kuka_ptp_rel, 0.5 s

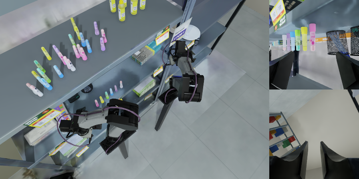R joints -43 44 21 -26 34 -107, 75 -466 121, 3 -78 -63, 77 -38 51, 24. L joints 48 68 31 -52 38 -88, 203 256 80, 47 -40 -79, 69 73 4, 86. Camera -228 296 967, 37 -31 -87, -64 -77 0

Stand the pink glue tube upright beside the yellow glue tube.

R: GRIP(23.9)
L: PTP_REL {A1 -0.21, A2 -0.17, A3 0.04, A4 0.02, A5 -0.07, A6 -0.36}
L: GRIP(87.0)
